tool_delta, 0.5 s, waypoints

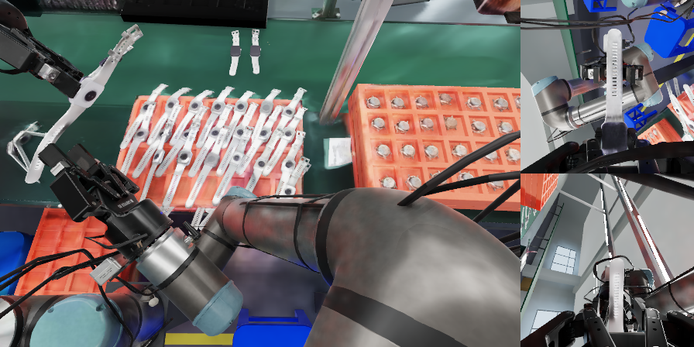R -266 320 164, -66 -39 64, 6 -88 -48, 48. L -243 280 240, 79 33 -51, -6 87 48, 35. Camera 710, -1 92 39, 100 1 0

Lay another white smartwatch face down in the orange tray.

R500500526501499500501 L500500500500500500466
